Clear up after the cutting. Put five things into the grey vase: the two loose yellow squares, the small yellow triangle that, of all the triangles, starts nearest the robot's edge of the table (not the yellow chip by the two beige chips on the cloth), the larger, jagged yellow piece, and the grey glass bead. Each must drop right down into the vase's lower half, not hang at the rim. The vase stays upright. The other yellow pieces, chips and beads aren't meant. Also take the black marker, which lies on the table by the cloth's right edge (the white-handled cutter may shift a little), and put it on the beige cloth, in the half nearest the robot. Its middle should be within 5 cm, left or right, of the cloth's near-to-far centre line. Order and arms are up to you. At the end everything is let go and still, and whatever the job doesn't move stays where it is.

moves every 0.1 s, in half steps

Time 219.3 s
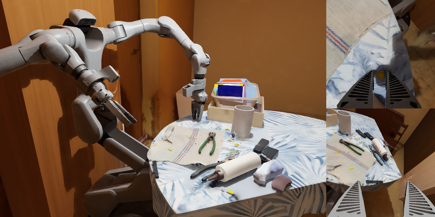C520 R477582434572565474497465406119e351544422 L553626548499600500454500589035e508489598

hold
hold
hold
L503502501500500500495
L503504501500500500495
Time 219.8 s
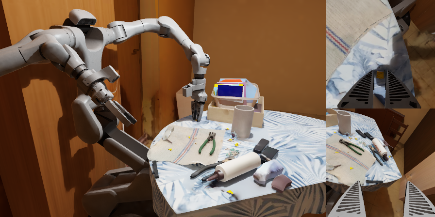C520 R477582434572565474497465406119e351544422 L553626548499600500454500589031e508489598

L502504499500500500492
L500504500500500500492
L499502503501500502492
L499500503501500502492
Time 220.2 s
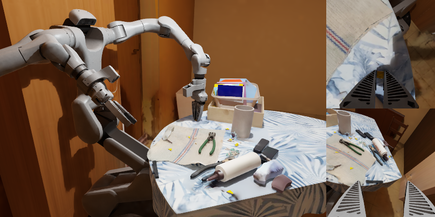C520 R477582434572565474497465406119e351544422 L553626547499600499454500589020e508489598

L499500503500500500492
L498500501500500500492
L498500501500500500495
L500500500500500500495
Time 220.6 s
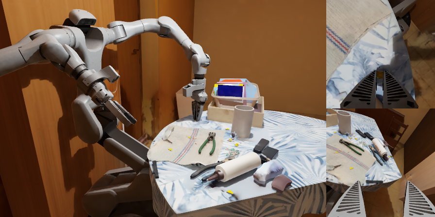C520 R477582434572565474497465406119e351544422 L553626548499600499454500589017e508489598

L500500500500500500506
L505486496
L508472493
L521450482499498498500
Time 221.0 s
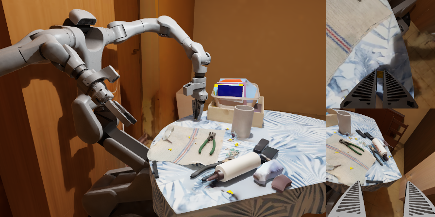C520 R477582434572565474497465406119e351544422 L554623547499600499453500588017e507488598

L532438471498494494500
L546426458496490489500
L558418449493486486500
L565414440490484484500
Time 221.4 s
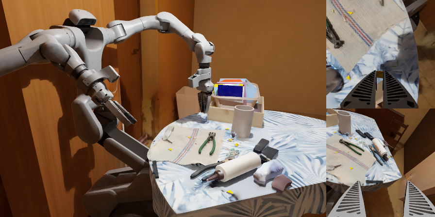C520 R477582434572565474497465406119e351544422 L562610539506600496448506585017e506483597

L570414436489482483500
L573418433489480481500
L576422429487480481500
L580428426487480481500
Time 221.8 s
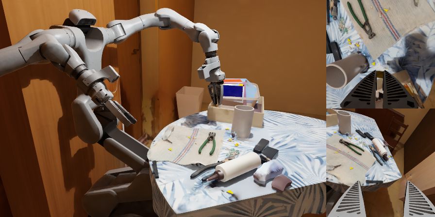C520 R477582434572565474497465406119e351544422 L579592524521597489438522575017e505478591

L581434426485480482500
L580448422486482486500
L580460422487484488500
L568488430490488489500e515536441
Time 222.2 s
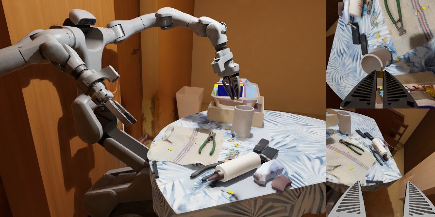C520 R477582434572565474497465406119e351544422 L596581509534592482432537564017e506479580

L557510441493492492500e515546443
L536544465
L518554474
L507544485
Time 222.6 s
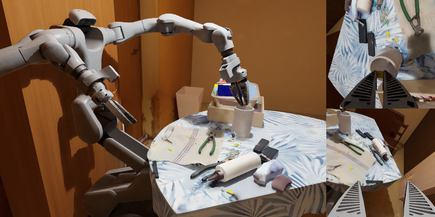C520 R477582434572565474497465406119e351544422 L603586503537591482431540561017e509486572

L502528489
L502512493
L501504496
L501500496
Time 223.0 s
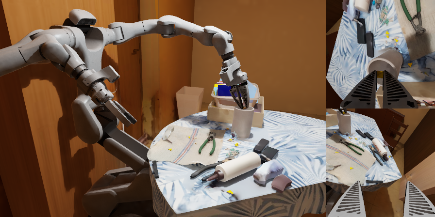C520 R477582434572565474497465406119e351544422 L604590502536591482431539561017e509488570

L501500496
L501500496
L501498496
L501498496
L501498496
L501498496
L501498496
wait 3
L500500500500500500514
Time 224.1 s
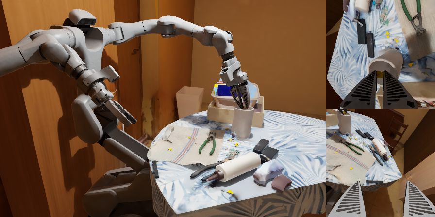C520 R477582434572565474497465406119e351544422 L604590502536591482431540561019e509488570

L500500500500500500509
hold
hold
hold
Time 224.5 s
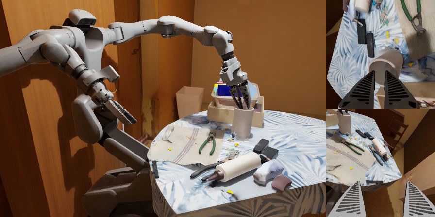C520 R477582434572565474497465406119e352544422 L604590502536591482431540561026e509488570

hold
hold
R508510499501500504468 L497490503
R514520497503500508468 L494482507
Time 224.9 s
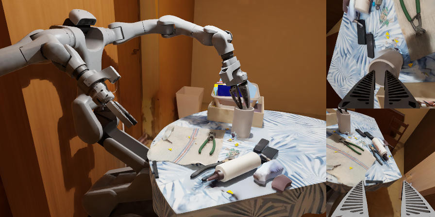C520 R478583433571566474498465406092e353543420 L603589501536591481432540561026e509487571

R516524498503500509487 L493476511
R517524500503500509500e529450468 L493476515
R519524499504500511500e530448472 L493476515
R511526502503498509500 L495482515
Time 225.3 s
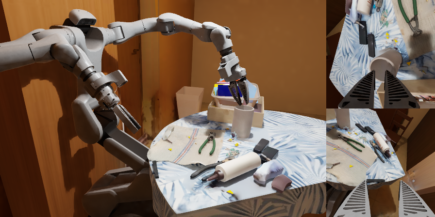C520 R481587433566571475499467405085e359535415 L602585503537591481432540562026e508485574

R513520500503498509477 L490484519
R515522499505498513477 L483486523
R515522501504498516491 L482484526
R515520501504498516500 L484482525
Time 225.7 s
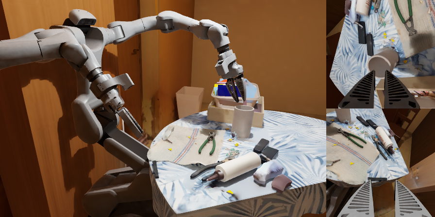C520 R484591432559577478504471405061e368530411 L599582506537591481432540562026e508481579

R515516499503498514500 L486484520
R510514498500494511489 L484488521
R506512500496488512489 L480490527
R506510498494486513495 L480488527
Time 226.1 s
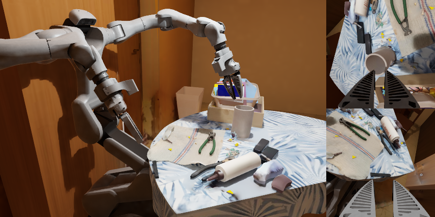C520 R483598433552584482511473405050e375528408 L596579510537591481432540562026e506479585

R527484492492486507500 L482486526
R536474487491488503500e563510479 L483488523
R538472486489486504491e565502479 L483490523
R537470484489482504491e563492479 L480492527
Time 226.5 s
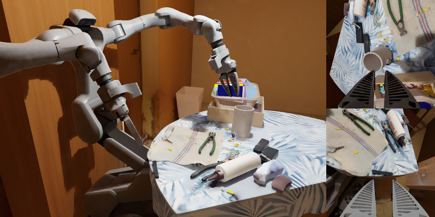C520 R483601433547586483518472406045e382531406 L593577513537591481432540562026e505476589

R536470487489480504495e563492481 L481492528
R535472490489480506500e565504485 L481490528
R535470490492484503500e558506489 L484490525
R537470491492484501491e553508493 L484492525
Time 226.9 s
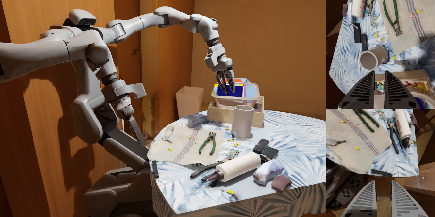C520 R485601432543589484531469410038e392532404 L589575517536591481432540561026e503474596

R528480494494484502491 L482492528
R518488498495484504500 L482492528
R518488491493486505500 L482492528
R526476489494488500500 L484492525
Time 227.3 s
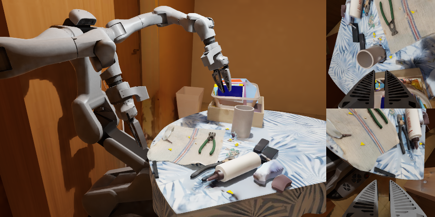C520 R486603433538592487543470415031e397528403 L585574521536591481432540561026e501473601

R533468486493488498500 L484492525
R526478489494486500500 L482494526
R533472490493486498500 L481494528
R525480493494486502500 L481492528
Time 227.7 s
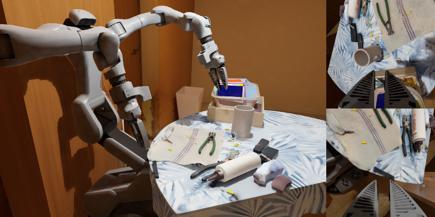C520 R487604432534593488552471420031e401520402 L581573525536591481432540562026e499473606

R525480493494486502500 L484494525
R525480493496486501500 L483494523
R517492494495484504500 L480494527
R514498497496482506500 L481494528
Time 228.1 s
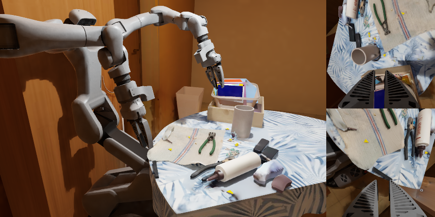C520 R490603431532594489562471427031e404515401 L578572530536591481432540562026e496472611

R512500498496482508500 L480494527
R506508500496476512500 L487496517
R510510498495468515500 L495498510
R509514507497464516500e518462502 L498502507
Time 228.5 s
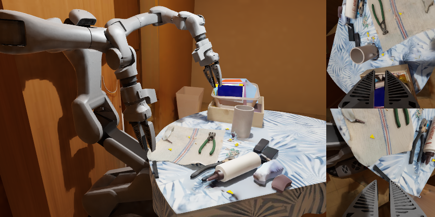C520 R490607430524597492577476441031e407512402 L576571532537591481432540561026e494472614

R513512506497464514500e520452503 L498502505
R533494498495462508500 L498502505
R525502499498462511500 L498502505
R517510500498462513500 L498502505
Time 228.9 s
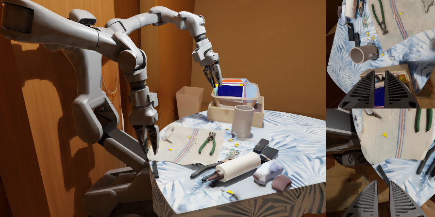C520 R493609430515599496592484465031e411504402 L576571532537591481432540561026e494472614

R516512498500462513500 L499502504
R515514499500466511500
R512514498500468511500 Le496490495
R506514500501476508500 Le496488495
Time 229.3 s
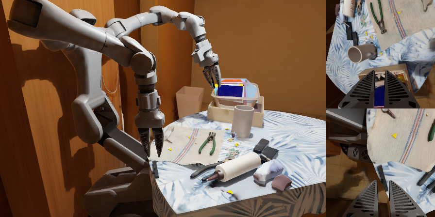C520 R496612430509600498598491485031e416502403 L576572533536592482431539561026e494472614

R503516501500480506500 L502492493
R502516499501480508500 L500496494
R502516499501480508500 L499500496
R501514497502482506500
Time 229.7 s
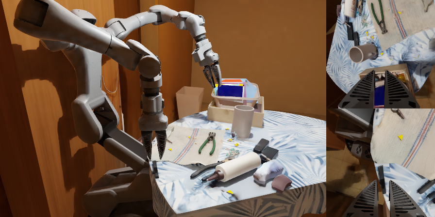C520 R497614430504600500600496499031e419501404 L576571533537591482431540561026e494471613

R497510499501490504500
R497510499499494503500
R499512498499494503500
R499512498501494502500
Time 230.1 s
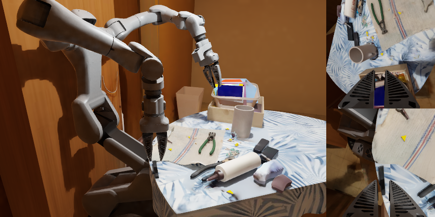C520 R497616430503600501600497505031e420502404 L576571533536591482432540561026e494471613

R499512498501494502500
R497510499501494502500e508492504
R497510499e508488504
R505502502500496500500
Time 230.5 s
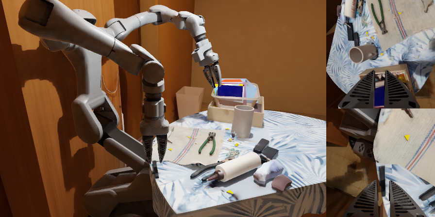C520 R497618429502600501600498508031e421501405 L576571533536591482432540561026e494471613

R503504501500496500500
R501506502500496500500 Le498490494
R500508500501496502500 Le498490494
R499508498501496502500 L503492497
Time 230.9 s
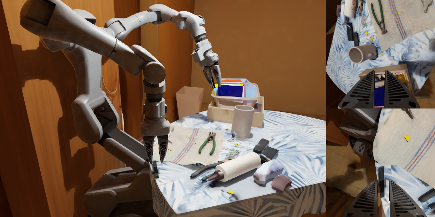C520 R498619429501600502599499510031e422501405 L576571533536591482431540561026e494470613

R499508498500496500500 L501496497
R499506498498494501500
R498508501
R497508499501496502500
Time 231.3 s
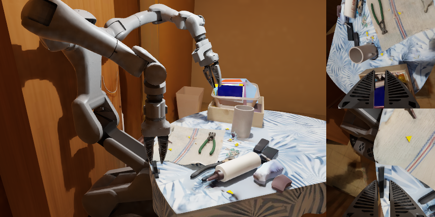C520 R498620430501600501599499513031e423501405 L576571532536591482431540561026e494469613

R499508498
R499506498e508492504
R499504498e505490502
hold
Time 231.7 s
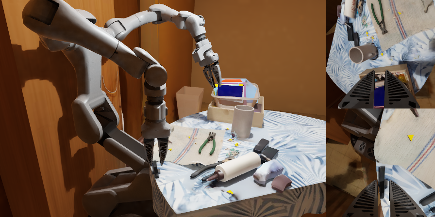C520 R498621429500600501599499514031e424501405 L576571532536591482431540561026e494469613

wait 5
R498502501
R497504499
R499504498
R499506498
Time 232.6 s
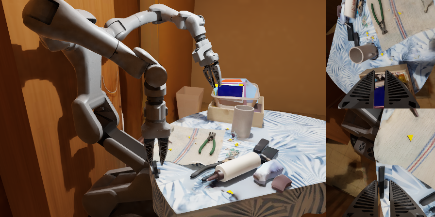C520 R498621429501600502599499514031e424500405 L576571532536591482432540561026e494469613

R497506497
R497508497
R497508497
R497508497
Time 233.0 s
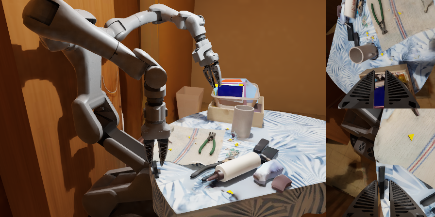C520 R497622429501600502599499514031e424501405 L576571532536591482432540561026e494469613

R496506495
R498508494
R498508494
R498508494
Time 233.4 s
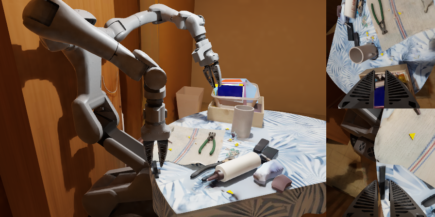C520 R497623428500600502599499514031e424501405 L576571532536591482432540561026e494469613

R498508494
R498506494
R498506494
R498508494
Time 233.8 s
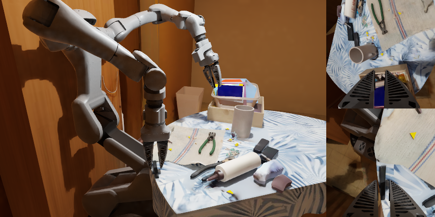C520 R497623428500600502599499514031e424502405 L576571532536591482432540561026e494469613

R498510494
R499510496
R499508496
R499508496
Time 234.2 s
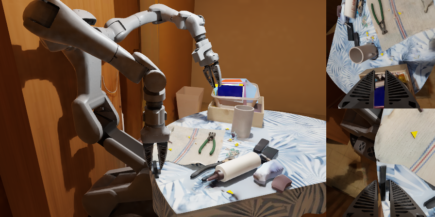C520 R497625428500600502599499513031e424502405 L576571532536591482432540561026e494469613

R501508496
R499508496
R499506498498498501495
R499504498498498501495
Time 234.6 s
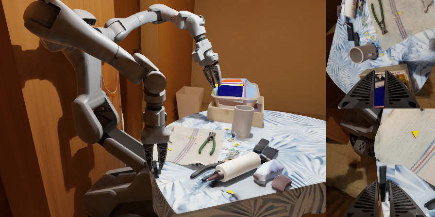C520 R497625428500600502599500514027e424502405 L576571532536591482432540561026e494469613

R501502496498498501492
R501502496500498500492
R499502498500498500492
R499502496498500501492
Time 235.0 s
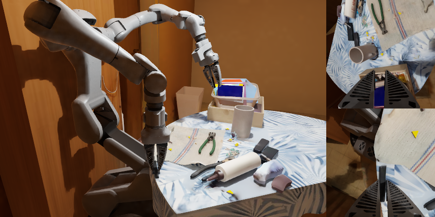C520 R497625428500600502599499515015e424502405 L576571532536591482432540561026e494469613

R499502496497500499493
R499502496497500499494
R499502496500500500495
R500500500500500500495
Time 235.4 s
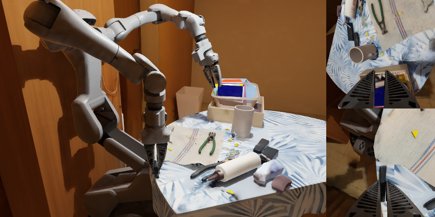C520 R497625428501600502599499515014e424502405 L576571532536591482432540561026e494469613

R500500500500500500506
hold
hold
hold
R502486506
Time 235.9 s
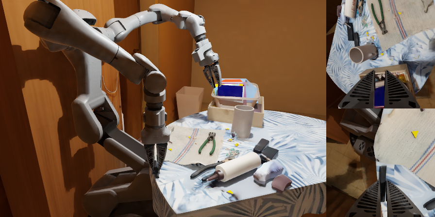C520 R497625428501600502599499515014e424502405 L576571532536591482432540561026e494469613

R507470512
R521456535500504500500
R528454554499506498500
R537462578497508499500
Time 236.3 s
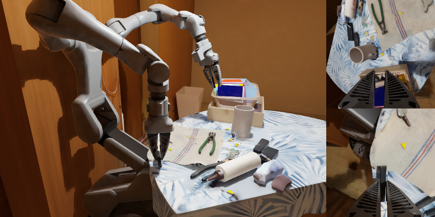C520 R500619435501600502599499512014e427499407 L576571532536591482432540561026e494469613

R546468596498512501500
R548482608498514501500
R549492612498514501500
R548506614496514501500e592532566
